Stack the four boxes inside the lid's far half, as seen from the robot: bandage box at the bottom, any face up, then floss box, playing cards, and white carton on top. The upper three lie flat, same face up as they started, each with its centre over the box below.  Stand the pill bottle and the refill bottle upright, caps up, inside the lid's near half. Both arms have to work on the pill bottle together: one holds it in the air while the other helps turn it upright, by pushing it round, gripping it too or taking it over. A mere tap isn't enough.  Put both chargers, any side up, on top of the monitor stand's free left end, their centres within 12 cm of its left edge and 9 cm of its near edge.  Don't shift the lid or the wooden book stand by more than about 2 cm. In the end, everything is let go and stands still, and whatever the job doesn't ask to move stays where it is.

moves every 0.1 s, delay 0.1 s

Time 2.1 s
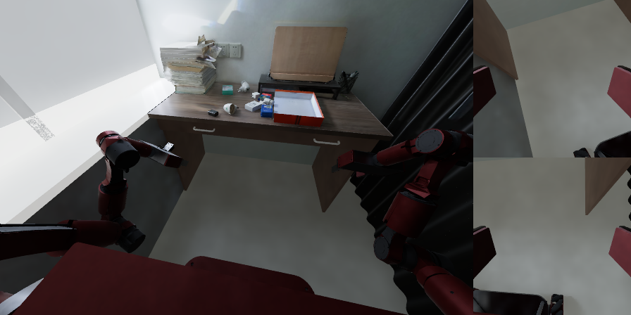C542 R611616362496588548598512485092e614622292 L438618382529577557586504450092e399633317 E510542

R485446499494499503500 L510441499496514503500
R485446499494499503500 L510441498496515502500
R488457499496499502500 L508452499497512502500
R491466499497500502500 L506463499497510502500
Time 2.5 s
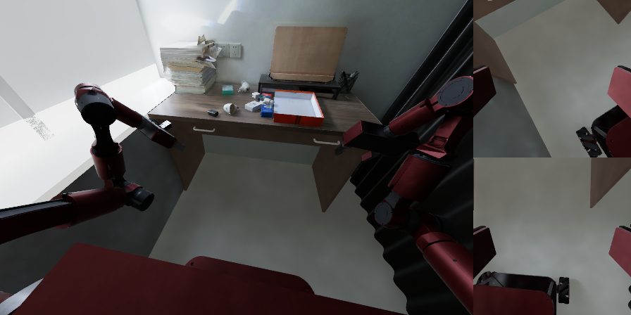C542 R605594361492591540598516485092e611601305 L442595381536582545574504433092e403611336 E510542

R492469499497500502500 L506466499497509502500
R490470499 L506466499497509502500
R492481499498500502500 L503480499498505501500
R494481499e486478500 L503481499498505501500
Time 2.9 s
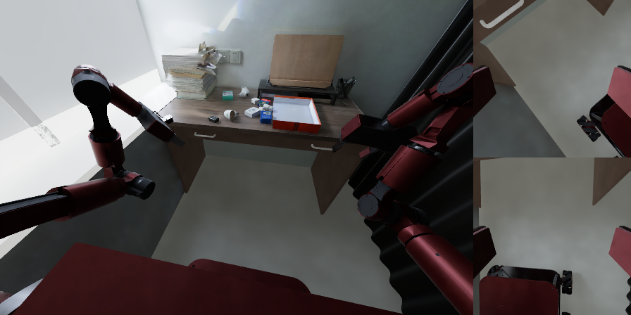C542 R596591362490592537597517485092e594597310 L439591382539584537565503424092e400604341 E510542

R496486499498500501500e489481500 L502487499498504501500
R494482499 L503479499498505501500
R497486500498500501500 L502486499498504500500
R495482499 L503480499498506501500
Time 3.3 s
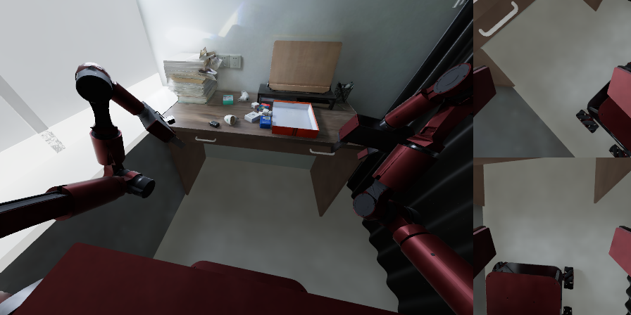C542 R597596364489593535597518484092e593600312 L443595385540586531559502419092e402607345 E510542

R496486499498500501500 L503487499498505501500
R495482499499499502500 L503480499498506501500e493474503
R497486500498499501500 L502487499498504501500e492481501
R495482499499500501500 L503479500498506501500
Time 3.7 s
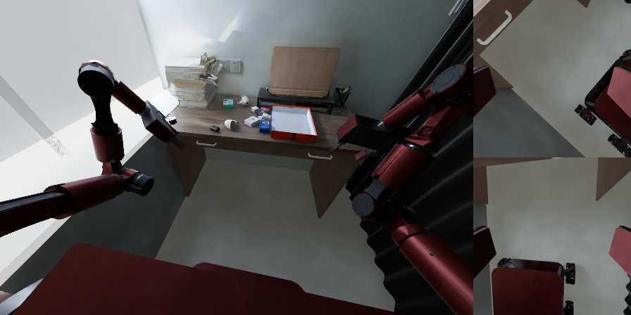C542 R597595357487594533597519483092e593597305 L446593378542587525551500414092e402603339 E510542

R496486500498500501500 L502486499498505501500
R495482499 L503480499498506501500
R497485500 L502486499498505501500
R495482499499500501500 L503480499498506501500
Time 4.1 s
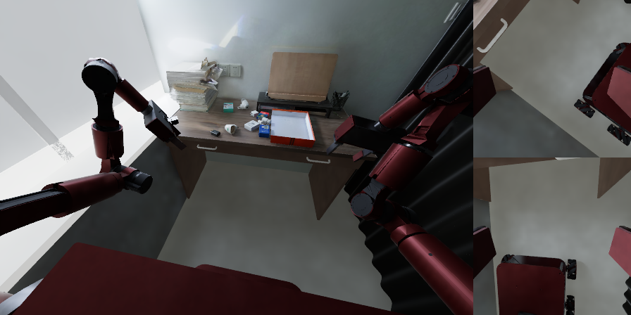C542 R592595359486594531597520484092e589596307 L443593379542589519544499410092e397600341 E510542

R496486499498500501500 L502487499498505501500
R495482499498500501500 L503480499498506501500
R496486500498500501500 L502486499498505501500
R495482500499499501500 L503479499498506501500
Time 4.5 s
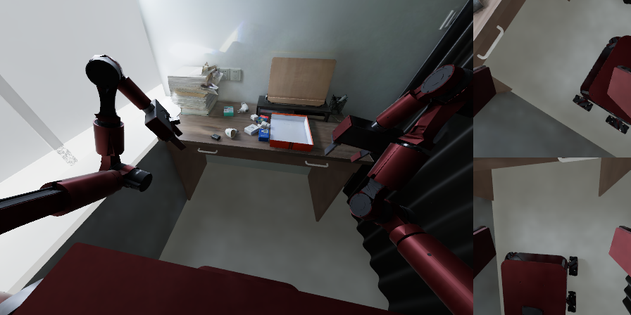C542 R593595356485595529596521483092e591596305 L447593377542590513537497407092e400598340 E510542

R497486500498499501500 L503486499498505501500
R495481499 L503480499498507502500
R496485499498500501500 L502487499498505501500
R496480500497500501500 L503480499497506501500
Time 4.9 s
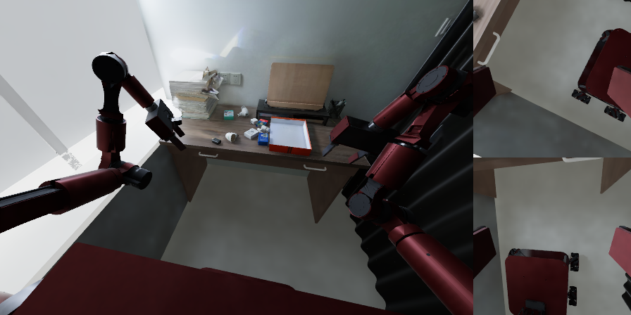C542 R590596358483595526596522483092e589596306 L447593377541591507528495404092e400595342 E510542

R493476498500500502500 L505473498496511502500
R496481500497499501500 L503479499498507501500
R495480500496499501500 L503480499498507502500
R493475498499500502500 L504473498496511503500
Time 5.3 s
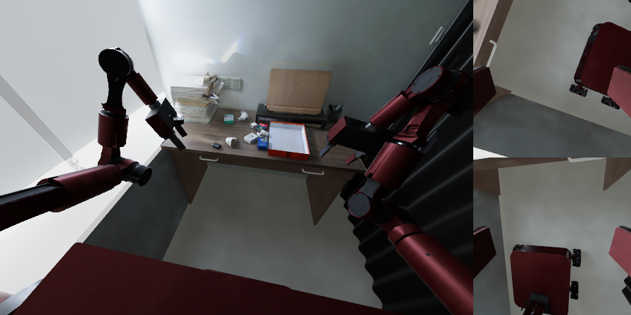C542 R585600356481595523596523484092e587598305 L446596375539592499518491402092e398595341 E510542

R495481499498500501500 L503479499497507501500
R495479500496500500500 L503480499497507501500
R493475498499500502500 L504473498496512503500
R496480500497499501500 L503479499498508502500
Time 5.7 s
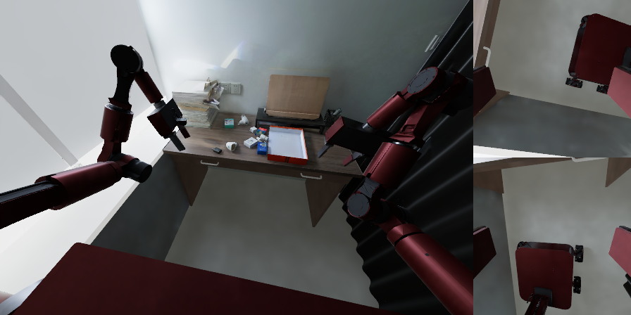C543 R584601355479595521595525481092e586599304 L448597375535593488503487401092e400592345 E510542

R495479501496499500500 L503480499497507501500
R493475498499500502500 L504473498495512502500
R495481499497499501500 L504479499497508502500
R497484501497499500500 L503485499498505501500
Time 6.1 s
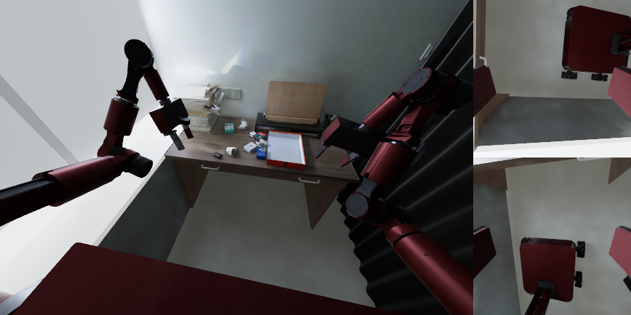C542 R584596358477596517595526482092e588593308 L452591377530593480490482402092e404581348 E510542

R496482500498500500500 L502483499497508501500
R497488499 L502488499498505501500
R499496500 L501495500
hold
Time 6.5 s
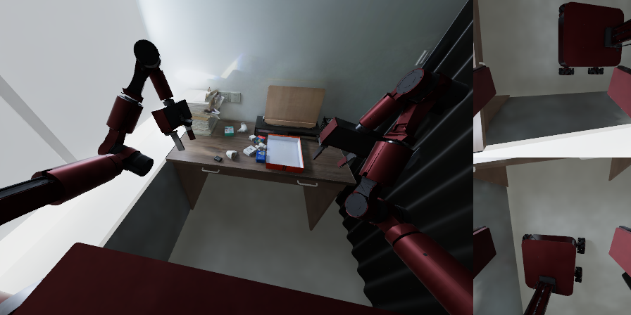C542 R581603356477596515595526481092e585598306 L451598376527593475481480404092e403585348 E510542

hold
B505499500
B510497500
B514496500
B517495500
B518494500
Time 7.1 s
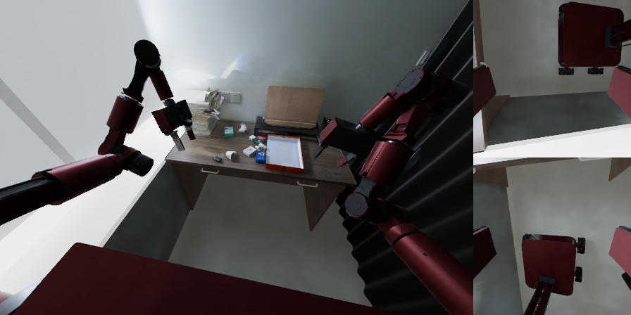C542 R581603357477596515595526481092e585598306 L451598377527593475481479404092e404585349 E510542

B518494500
B519494500
B519494500
B519494500
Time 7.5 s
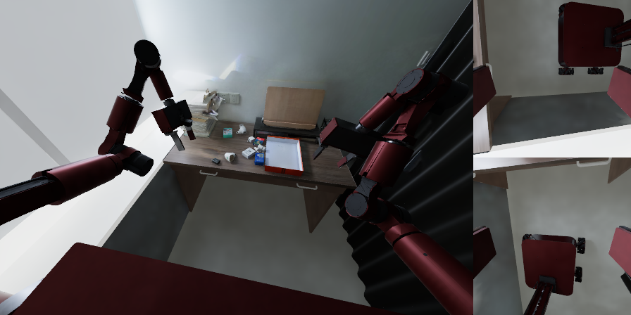C542 R582600358477596515595526482092e587595307 L452595376527593475482479404092e405582348 E510542

B519494500
B518494500
B518494500
B518494500
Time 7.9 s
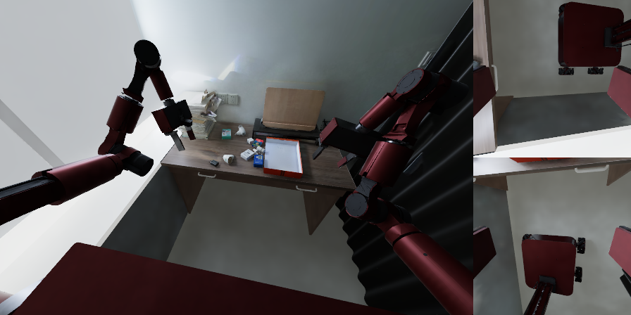C542 R584600356477596515595526481092e587596306 L454596377527593475481479404092e406582349 E510542

B519494500
B519494500
B519494500
B519494500
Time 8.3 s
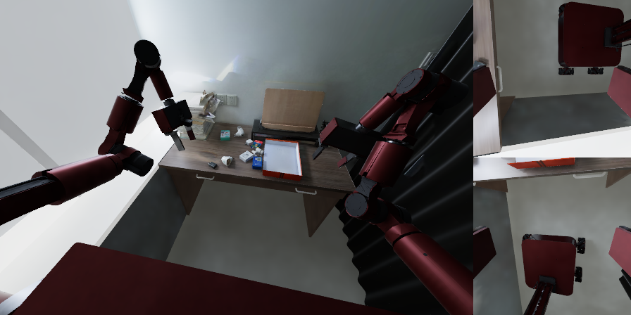C542 R582601358477596515595526482092e586597307 L452596376527593475482479404092e404583348 E510542

B518494500
B518494500
B518494500
B519494500
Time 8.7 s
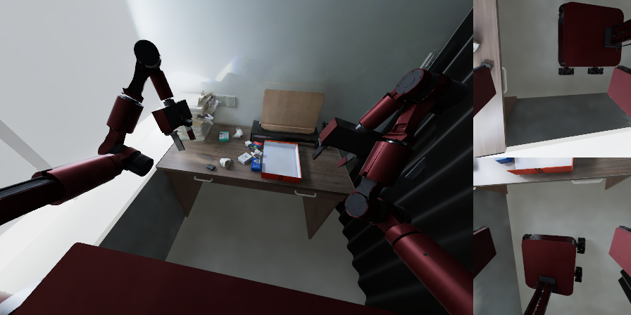C543 R582604357477596515595526482092e586599306 L452599376527593475482479404092e405586348 E510542

B519494500
B519494500
B519493500
B518493500
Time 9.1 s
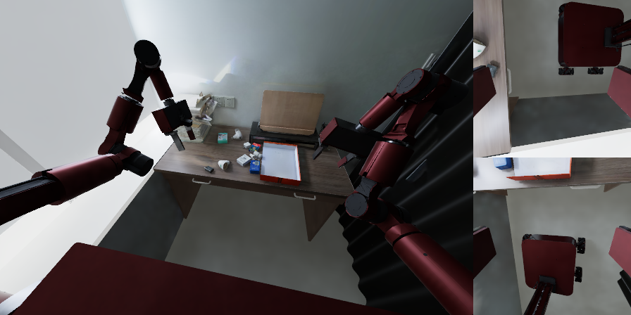C542 R584604359477596515595526481092e588600309 L454600379527593475481479404092e406586351 E510542

B518494500
B518494500
B519494500
B519494500
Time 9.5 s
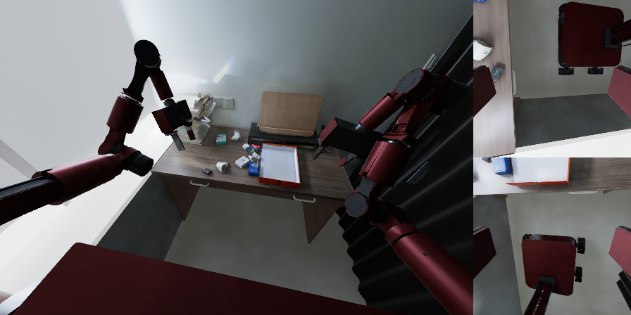C542 R582604361477596515595526482092e586600311 L451599380527593475482479404092e404586351 E510542

B519494500
B519494500
B518494500
B518494500
